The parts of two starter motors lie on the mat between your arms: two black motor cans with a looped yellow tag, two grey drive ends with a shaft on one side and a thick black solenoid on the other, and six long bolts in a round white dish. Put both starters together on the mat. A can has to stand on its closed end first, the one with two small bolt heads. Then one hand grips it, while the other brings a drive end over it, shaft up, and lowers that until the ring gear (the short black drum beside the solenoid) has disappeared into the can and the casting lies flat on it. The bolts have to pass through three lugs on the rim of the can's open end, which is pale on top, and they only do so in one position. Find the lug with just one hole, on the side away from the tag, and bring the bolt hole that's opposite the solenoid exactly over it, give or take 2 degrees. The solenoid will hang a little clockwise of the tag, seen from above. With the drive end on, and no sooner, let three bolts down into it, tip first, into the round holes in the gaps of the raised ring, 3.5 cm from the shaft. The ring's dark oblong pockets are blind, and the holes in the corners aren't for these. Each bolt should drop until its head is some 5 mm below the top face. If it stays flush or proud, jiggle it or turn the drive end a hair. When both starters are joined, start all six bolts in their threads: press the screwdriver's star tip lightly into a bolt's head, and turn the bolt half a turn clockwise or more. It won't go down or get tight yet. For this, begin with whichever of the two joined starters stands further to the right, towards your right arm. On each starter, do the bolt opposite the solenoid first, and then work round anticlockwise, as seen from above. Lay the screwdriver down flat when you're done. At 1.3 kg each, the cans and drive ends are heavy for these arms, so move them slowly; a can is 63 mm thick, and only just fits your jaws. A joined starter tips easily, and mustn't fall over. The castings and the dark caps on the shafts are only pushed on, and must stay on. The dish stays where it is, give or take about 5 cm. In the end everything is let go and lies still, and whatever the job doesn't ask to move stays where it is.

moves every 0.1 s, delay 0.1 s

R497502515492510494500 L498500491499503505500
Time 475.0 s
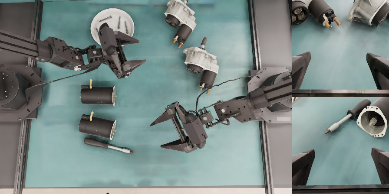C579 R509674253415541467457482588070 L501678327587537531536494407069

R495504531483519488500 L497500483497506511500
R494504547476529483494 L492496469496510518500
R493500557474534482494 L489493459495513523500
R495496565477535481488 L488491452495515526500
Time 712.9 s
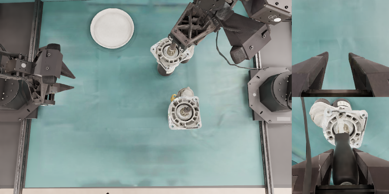C579 R530623308495600504426499433022 L450662293553585502502502400024

R498512499499499499490
R497511498499499498490
R499508499
R499504499
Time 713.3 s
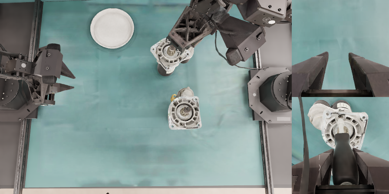C579 R529626308496600503426499432022 L450662293553585502502502400024

hold
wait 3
R499502499
R499504499
R498505500500500499490
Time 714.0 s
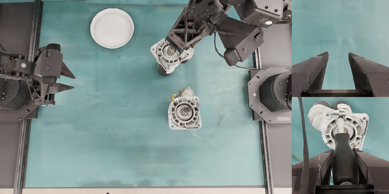C579 R529627308497600503426500432022 L450662293553585502502502400024

R498506500
R499504500500515499490
R499502500500530499490
R499502501500539499490
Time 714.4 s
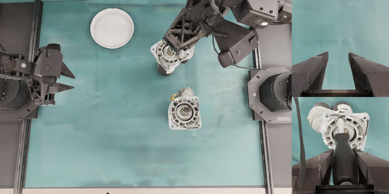C579 R528628308499600503419500441022 L450662293553585502502502400024

R499501501500540500490
R499500500500540500490
R500500500500541500490
R500501500500541500490
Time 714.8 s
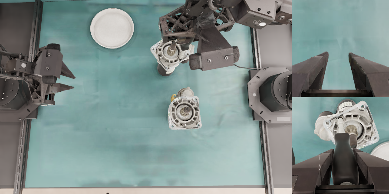C579 R527629308500600503401501488022 L450662293553585502502502400024

R499501500500541499490
R499501500500526499490
R499501500500510500490
hold
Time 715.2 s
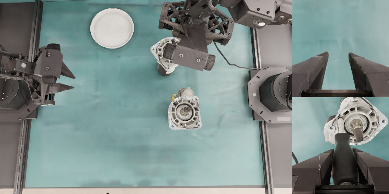C579 R526629309502600502404501529022 L450662293553585502502502400024

hold
hold
R500502500500525499490
R500502500500549499490
R500502500500562499490
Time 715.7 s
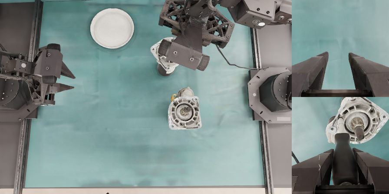C579 R525629309502600502412501547022 L450662293553585502502502400024

R500502500500564500490
R500502500500564500490
R500502500500564500490
R500502501500564500490
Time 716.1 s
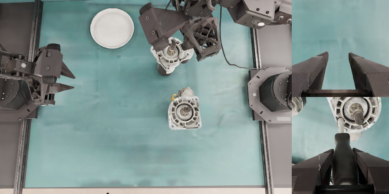C579 R524629311503600500475501597022 L450662293553585502502502400024

R500502501500564500490
R500502501500564500490
R500502501500564500490
R500502502500565500490
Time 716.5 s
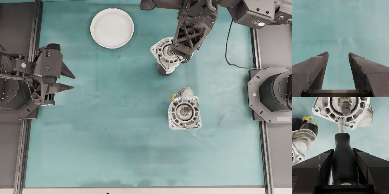C579 R525629313502600498555500584022 L450662293553585502502502400024

R500502502500565499490
R500502503500565499490
R500502503501565499490
R500502503501565499490
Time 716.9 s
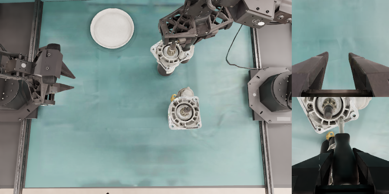C579 R528629314500600497599500515022 L450662293553585502502502400024

R501502503501565499490
R501502503501564499490
R501501503501565500490
R501502504501565499490
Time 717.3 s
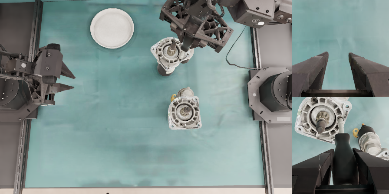C579 R530629313499600498577500436022 L450662293553585502502502400024

R502501504500565499490
R504494503501541501490
R507488502501517504490
R509481501502503506490
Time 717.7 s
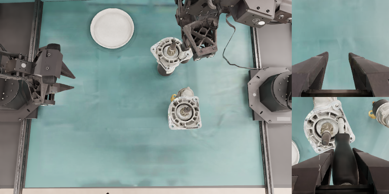C579 R530629311498600499523500403022 L450662293553585502502502400024

R511476501502501507490
R506477499503481504490
R501481497503462501490
R500482497504446501490
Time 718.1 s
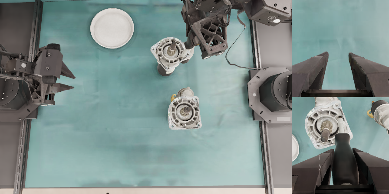C579 R532624311494600500535502406022 L450662293553585502502502400024

R501484498504440502490
R503487501504438502490
R504489504505438502490
R505491507505439502490
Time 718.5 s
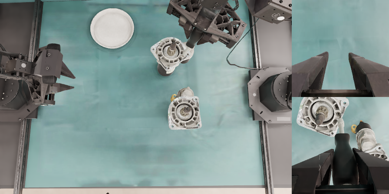C579 R531621312495600498590504457022 L450662293553585502502502400024

R506491511505440502490
R506491514505442502490
R507491517505443502490
R504491518505443502490
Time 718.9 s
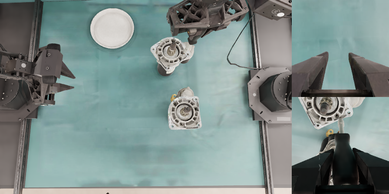C579 R530621316497600498594503533022 L450662293553585502502502400024

R502491519505442502490
R498491519505442502490
R494492519505441501490
R490493517505441501490
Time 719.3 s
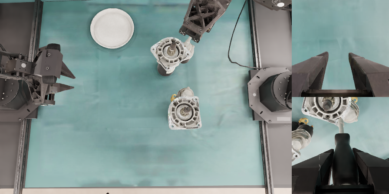C579 R529620320498600500545501589022 L450662293553585502502502400024

R488494515504440501490
R487494512504439501490
R487493511504439501490
R489493508504439501490
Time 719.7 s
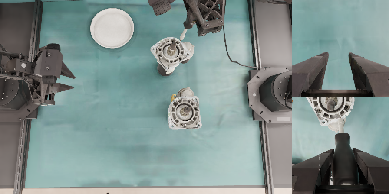C579 R524620322499600502468498595022 L450662293553585502502502400024

R490494506504438501490
R492496504504438501490
R494499504503438500490
R495499503503438501490
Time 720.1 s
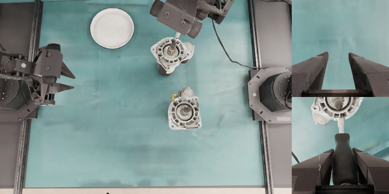C579 R522621321499600503409498542022 L450662293553585502502502400024

R496500502503438501490
R498500501503438501490
R499502501503438500490
R500502501502461499490
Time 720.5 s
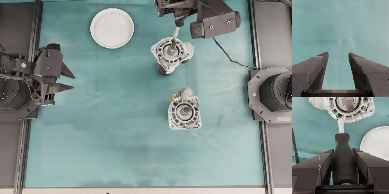C579 R523622321496600504407498463022 L450662293553585502502502400024

R500500501501484500490
R501499501500497500490
R502498501
R501498501
